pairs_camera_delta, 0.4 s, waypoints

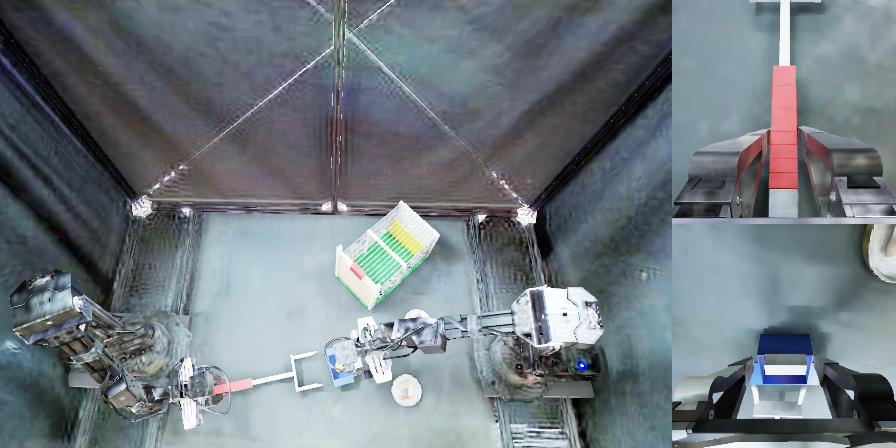R 56 337 1047, -43 50 76, 26 87 -42, 60. L -274 405 1030, 68 17 71, 22 88 -43, 19. Camera 1144, 2 -44 -90

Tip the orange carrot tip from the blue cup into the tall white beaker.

R: position x=+0 y=+1 z=+0 rotation rx=+0.5 ry=+0.0 rz=+0.1 grip=-20 | L: position x=+0 y=+0 z=+0 rotation rx=-0.1 ry=+0.0 rz=+0.0 grip=-19
